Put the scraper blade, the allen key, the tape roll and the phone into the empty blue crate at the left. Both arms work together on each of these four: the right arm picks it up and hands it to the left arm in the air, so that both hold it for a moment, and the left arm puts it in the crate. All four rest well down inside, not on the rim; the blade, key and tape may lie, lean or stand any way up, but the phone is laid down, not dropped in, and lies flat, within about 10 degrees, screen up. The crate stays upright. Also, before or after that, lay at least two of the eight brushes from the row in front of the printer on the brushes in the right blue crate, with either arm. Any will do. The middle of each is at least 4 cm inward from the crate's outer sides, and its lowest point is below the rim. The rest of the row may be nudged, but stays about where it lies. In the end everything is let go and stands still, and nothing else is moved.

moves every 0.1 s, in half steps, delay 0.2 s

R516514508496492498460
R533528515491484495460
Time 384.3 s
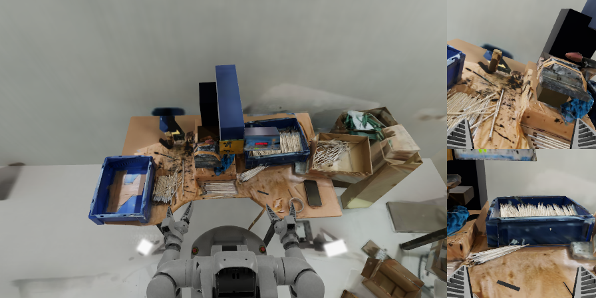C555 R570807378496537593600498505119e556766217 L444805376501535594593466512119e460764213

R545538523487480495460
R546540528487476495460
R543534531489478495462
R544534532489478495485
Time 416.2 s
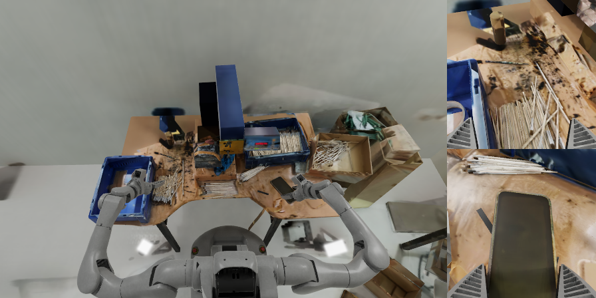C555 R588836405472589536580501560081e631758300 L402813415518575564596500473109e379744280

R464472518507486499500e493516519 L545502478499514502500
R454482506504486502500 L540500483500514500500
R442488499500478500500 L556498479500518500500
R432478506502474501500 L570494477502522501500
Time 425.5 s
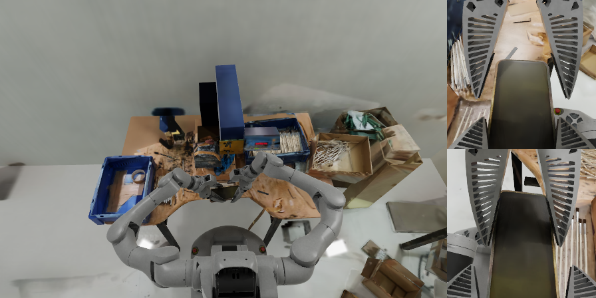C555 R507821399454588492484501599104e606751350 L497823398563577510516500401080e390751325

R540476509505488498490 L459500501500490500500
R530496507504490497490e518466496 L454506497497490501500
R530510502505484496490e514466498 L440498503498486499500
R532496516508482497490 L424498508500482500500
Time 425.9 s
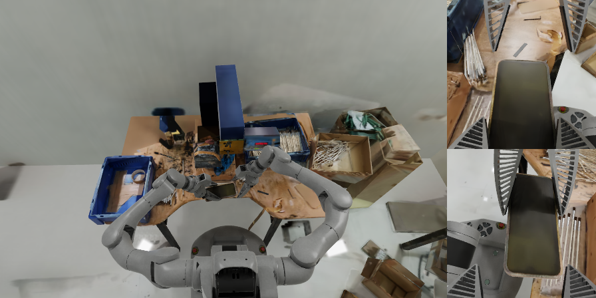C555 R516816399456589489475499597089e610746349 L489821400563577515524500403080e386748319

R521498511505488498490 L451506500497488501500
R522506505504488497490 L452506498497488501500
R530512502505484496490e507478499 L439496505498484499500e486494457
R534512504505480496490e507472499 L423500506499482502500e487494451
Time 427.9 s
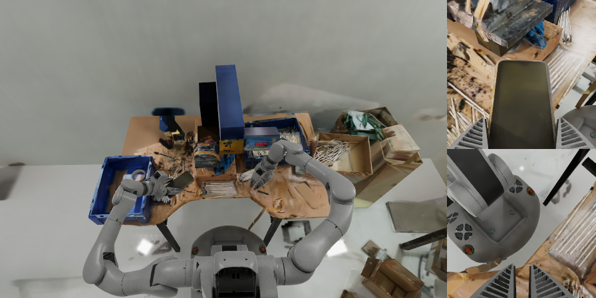C555 R541822404472595484428491569015e612732349 L431816408547576544568500427080e380747288

R518500509505488498500 L453510500498486499500e502516487
R521508502504488497500 L452508502498486499500e504518488
R529512501505482496500e495478506 L439506505498484499500
R533514501505480496500e492474507 L424506508500480500500
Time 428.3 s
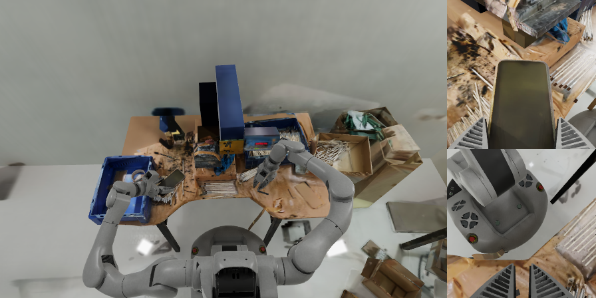C555 R544822406475596486421488560015e612729350 L419816409542577549576500435080e380749286

R515496510505486498500 L451506504498488499500
R519502507504488497500 L452510502498488499500
R529510504505484496500 L436506506500484500500
R532514503505480496500e492484507 L423506510500480500500
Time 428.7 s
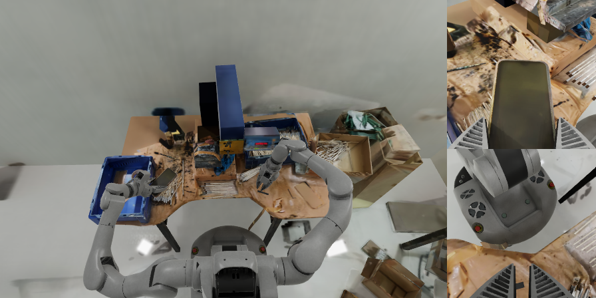C555 R549823407478597486415488551015e611726350 L408816411537577553582500443080e380750284

R519510498502488496500e492476507 L451508504498486499500
R518500509504486497500 L448504505498486499500
R524504510505482498500 L433500508500482500500
R531512505506480496500 L420500511500480500500
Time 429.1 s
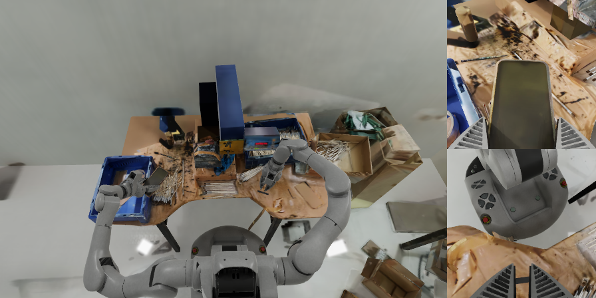C555 R554825407482597486410489542015e610724351 L398817412532577556587499451080e380751283

R518508500504488497500e496486503 L451502508500488500500
R517506502503488499500e495484504 L448502509500486500500
R525502508506484496500 L435502509500484500500
R530508507506480496500 L423504510499480502500
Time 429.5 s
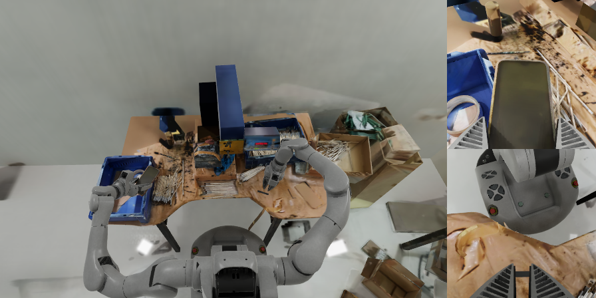C555 R559827408485598487405490530015e609724352 L384817414525576559592499461080e380751284

R520506501504488497500 L449502508499488502500
R520506501503488499500 L450500506500488500500
R525510504504484497500 L435500509500484500500
R529512504504482497500 L424500513500480500500
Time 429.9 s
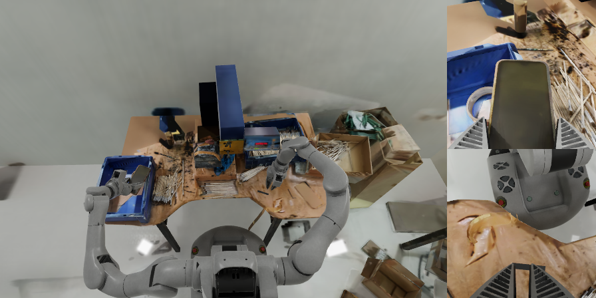C555 R564828409488599489403491520015e609723352 L374818415520577561595499470080e380751285

R518508500503488499500 L451498508500486500500
R518508500503488499500 L449498508502486501500
R524510501504484497500 L435502509500484500500
R529512501505480496500 L423504510500482500500e498484521
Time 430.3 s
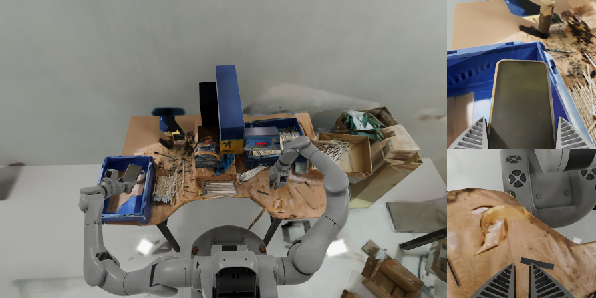C555 R569829410491599491401492509015e609724352 L362818417513577563598499481080e380750287

R518508500503488499500 L447494511502488501500
R517510497503488499500 L450498510502488501500
R528514503504484497500 L440510512500484500500
R531516500504480497500 L426510516502482501500
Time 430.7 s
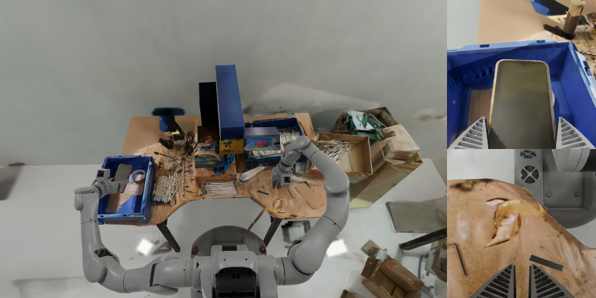C555 R574831411495600494400495497015e609726352 L349820418506577563600499492080e380749291

R520512497501488498500 L451498513504488502500
R521516498501488498500 L467518512502492501500
R533522506504482497500e504504497 L470550510500494500500
R538526501504482497500e507502495 L468556510502492501500
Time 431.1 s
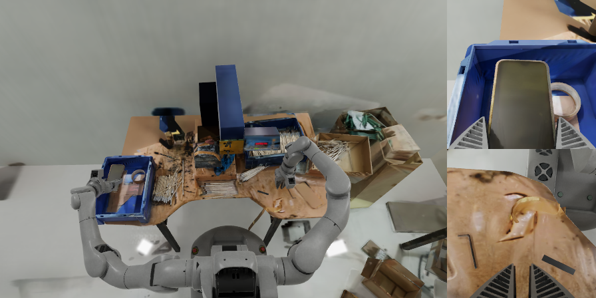C555 R579833413497600496401497485015e610728351 L339823420500577563600500501080e381749295

R539528507504484497500 L481558511
R541534512504484497500 L496568507
R540542505503486499500 L502570505
R533546506500492500500 L499560506
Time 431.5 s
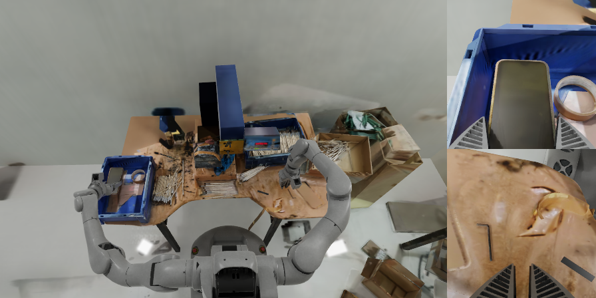C555 R588838416500600500404500472015e610730351 L335836421497577564600500505080e382754298

R526546511e492500507 L499550506
R520540515e488494510 L499540506
R516520526 L500532504
R510514516 L498520504
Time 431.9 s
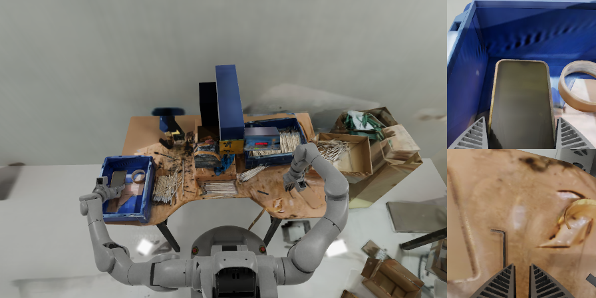C555 R595848416500600499405500469015e610733351 L335847421497577564600500505080e384757300

R511520505 L498516504
R512520504 L498516504
R509518505e495494504 L501514503
R507516504e495490504 L501510503
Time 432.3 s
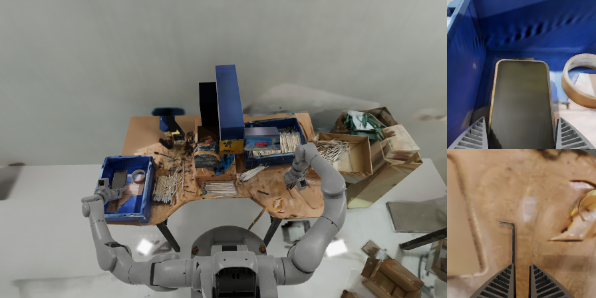C555 R597850419500600500405500469015e608733352 L335851421497577564600500505080e384759301

R502504514 L499510502
R501506512 L499510502
R507510508 L498510504
R507514504 L498510504
